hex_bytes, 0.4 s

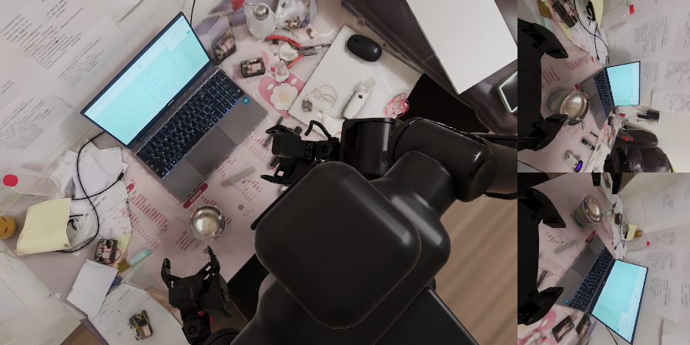R 5 1059 168, -77 63 10, 11 -2 99, 105. L -184 1100 -70, -22 42 88, 96 -5 26, 105. Camera 1217, 0 99 11, 100 0 0

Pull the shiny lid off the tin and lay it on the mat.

8A95BC9149EF7AD66000074C86C81262B8EA8AE000
